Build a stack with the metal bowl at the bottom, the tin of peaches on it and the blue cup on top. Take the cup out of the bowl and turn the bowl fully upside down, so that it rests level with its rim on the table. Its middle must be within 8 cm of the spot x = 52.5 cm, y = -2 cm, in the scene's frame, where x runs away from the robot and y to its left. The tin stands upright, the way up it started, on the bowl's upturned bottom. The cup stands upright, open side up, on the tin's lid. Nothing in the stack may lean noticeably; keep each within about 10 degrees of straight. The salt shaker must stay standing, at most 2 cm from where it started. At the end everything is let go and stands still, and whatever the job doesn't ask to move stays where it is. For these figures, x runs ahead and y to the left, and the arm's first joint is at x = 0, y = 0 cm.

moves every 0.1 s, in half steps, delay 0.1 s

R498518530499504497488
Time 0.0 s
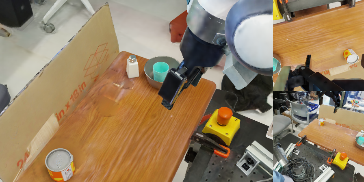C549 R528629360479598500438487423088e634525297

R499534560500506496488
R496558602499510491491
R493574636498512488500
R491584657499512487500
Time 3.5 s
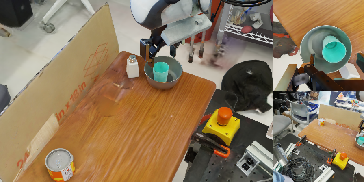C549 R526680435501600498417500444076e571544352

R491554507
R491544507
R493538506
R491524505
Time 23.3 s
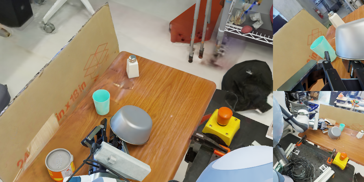C549 R488687386501512599576565492029e539583273

R511518459468502498500
R513518453467502495500
R515514450468502493500
R515510448468502493500
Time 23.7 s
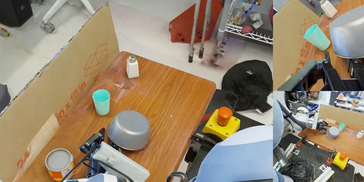C549 R487691380500527596575564482029e540577275

R517504444473502493500
R518500442477502493500
R520496437482502492500
R521496435484502491500
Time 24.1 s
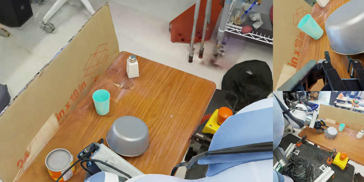C549 R486693373499536593574563476029e542571277

R522494433484502491500
R523490436487502490500
R525488456491502490500
R526488474496502490500
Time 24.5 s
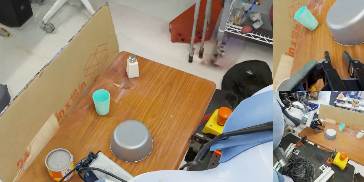C549 R485693363498544590574561472029e544566277

R527490487499504491500
R526492494500504489500
R526492494502504490500
R526492496502502490500
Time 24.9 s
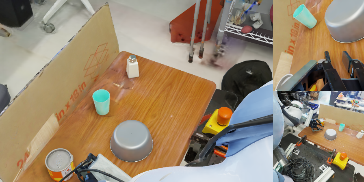C549 R486693362499545589575560470029e545564278

R521490496501502492500
R515490495
R507492499
R502494501
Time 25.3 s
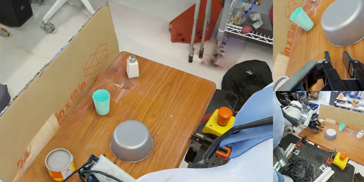C549 R489692361502545589576557470029e545563277

R498498504
R497500503
R497500503
R497500503
R497500503
R497502503
hold
R497502501
R497502501
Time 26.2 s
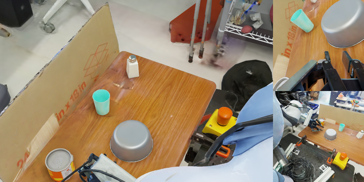C549 R489692362502545590576557470029e546562277

R497502501
R497502501
R496502498
R496502498
R498502499
R496502498
R494478500497500501500
R490452498492502503500
R476444496474508506540
R464444493455514509540
R456456490439518511540
R452464495429520514540
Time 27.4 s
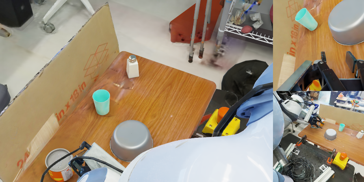C549 R484686361504554584573556461046e548556282

R447472493427520515538
R444478488427520515529
R442482484428520516519
R439486481428520516510
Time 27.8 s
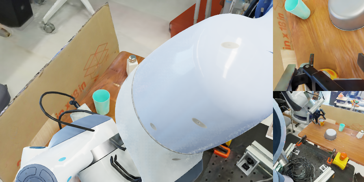C549 R475682361507583556562540432088e551546302

R437488480430518516500
R434488481430518516500
R437490484437516515500
R443490487443516513500
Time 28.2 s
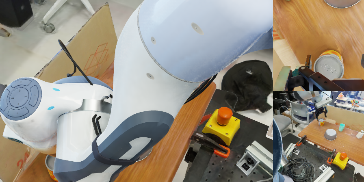C549 R467680360505596526552520417088e552544315

R456492486456512507500
R465498485464508504500
R476506484478504501500
R486510486487500499500
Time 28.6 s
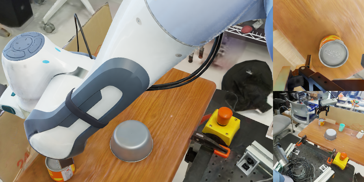C549 R461678359499600505546504411088e553544325

R492512488493500497500
R496510490494500498500
R497508492
R498506495
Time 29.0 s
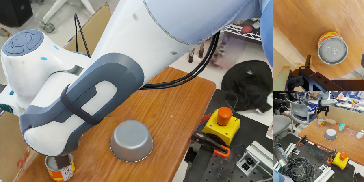C549 R460678358499600502545502411088e553545326

R499506497
R498504499
hold
hold
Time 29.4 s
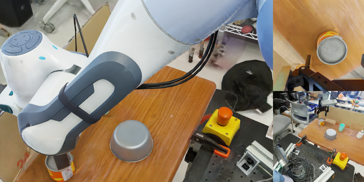C549 R460679358500600500545500411088e552546327

hold
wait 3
R497520501
R492542503
R490554502
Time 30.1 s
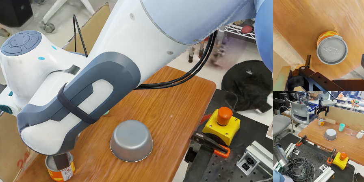C549 R460680358501600500546499411088e551547327

R488560504
R487558505
R487554505
R488546504
